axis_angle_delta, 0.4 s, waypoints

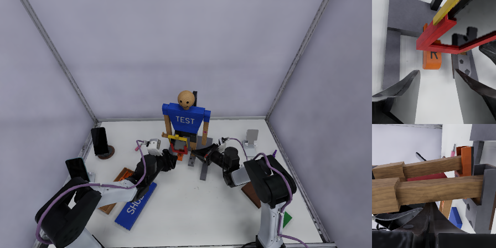R 418 -70 124, 69 72 -8, 2 -13 -99, 0. L 387 48 126, 88 -41 -24, -29 -86 42, 45. Camera -79 -18 836, 69 -1 -72, -2 -100 0

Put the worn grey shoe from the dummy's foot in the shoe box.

right position: -0.1 0.1 -0.2; rotation: -0.20 0.84 -0.51 0.6
left position: -3.2 -4.6 -4.1; rotation: 0.79 -0.29 0.54 14.5; gripper: 4.5
